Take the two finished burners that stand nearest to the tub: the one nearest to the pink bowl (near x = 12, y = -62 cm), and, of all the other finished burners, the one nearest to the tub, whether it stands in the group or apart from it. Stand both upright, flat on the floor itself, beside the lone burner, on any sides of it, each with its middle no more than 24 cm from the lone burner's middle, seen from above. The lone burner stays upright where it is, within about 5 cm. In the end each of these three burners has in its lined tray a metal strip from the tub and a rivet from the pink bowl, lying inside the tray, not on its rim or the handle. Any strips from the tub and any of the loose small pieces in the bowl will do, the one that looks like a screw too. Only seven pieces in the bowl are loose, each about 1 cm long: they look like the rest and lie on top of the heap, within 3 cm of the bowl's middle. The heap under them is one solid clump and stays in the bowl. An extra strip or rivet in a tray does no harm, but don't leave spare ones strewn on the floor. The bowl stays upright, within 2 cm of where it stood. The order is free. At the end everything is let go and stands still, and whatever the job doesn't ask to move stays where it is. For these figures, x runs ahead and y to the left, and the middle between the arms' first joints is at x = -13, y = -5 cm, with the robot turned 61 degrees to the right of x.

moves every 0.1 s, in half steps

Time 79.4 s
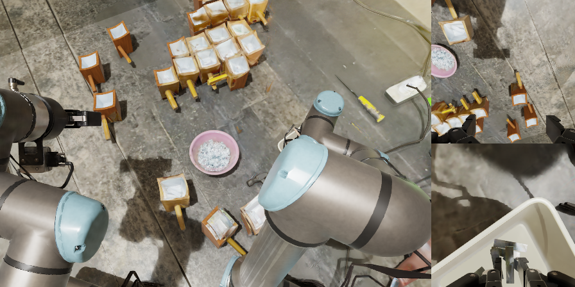C563 R580755368500600500400500494024 L430649339499587550400500498088

R500506498
R498504498
R500504498
hold
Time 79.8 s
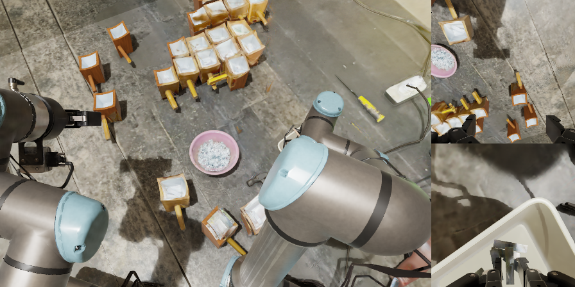C563 R580755368500600500400500494024 L430649339499587550400500498088

hold
hold
hold
R500498500500498500491
R500498500500498500491
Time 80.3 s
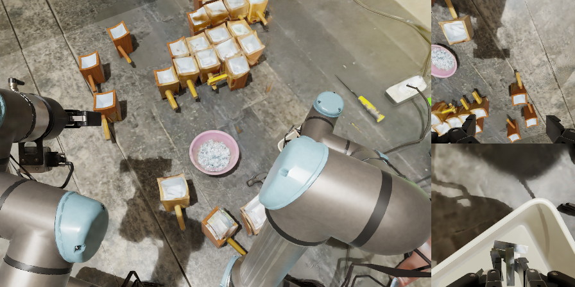C563 R580755368500600500400500494024 L430649339499587550400500498088

R500498500500498500486
R500498500500500500486
R498498500500500500485
R498500502500500500490
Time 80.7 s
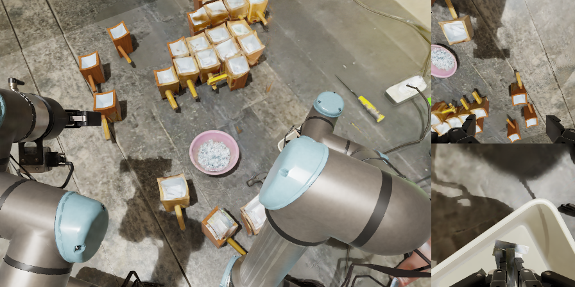C563 R580755368500600500400500494012 L430649339499587550400500498088

R498500502500500500487
R500500502500500500490
R500500502500500500491
R500500502500500500491
R500490500
R500482500
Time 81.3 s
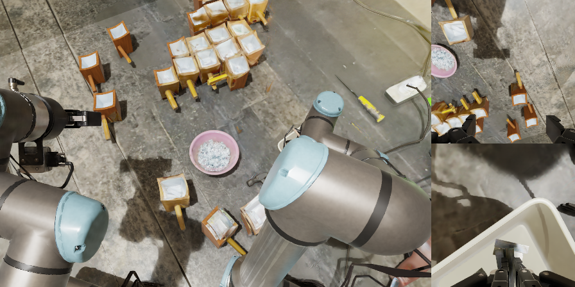C563 R580755368500600500400500494009 L430649339499587550400500498088

R500470500
R500460500
R500430500
R500404500
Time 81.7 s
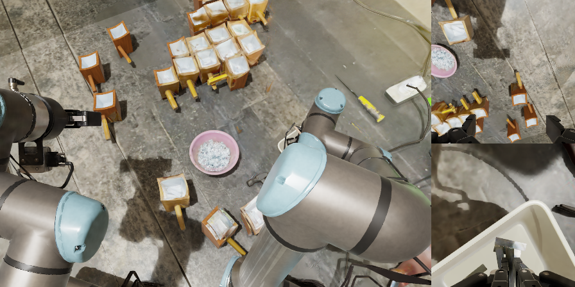C563 R579750368500600500400499494009 L430649339499587550400500498088

R500390500
R500384500
R500412500
R500440500
